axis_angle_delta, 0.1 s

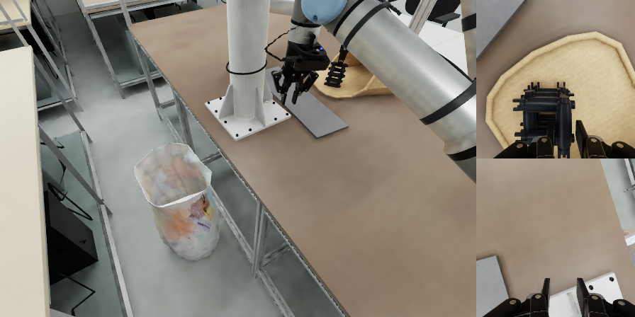R -22 -232 195, -12 -2 -99, -92 37 10, 33. L 447 -40 102, 0 0 -100, 81 58 0, 28. Camera -474 -682 634, 34 57 -75, 85 -52 -2

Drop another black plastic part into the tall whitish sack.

right position: 0.0 0.0 0.0; gripper: 3.3
left position: -0.3 0.1 -0.1; rotation: 0.77 0.53 -0.35 0.1; gripper: 0.0
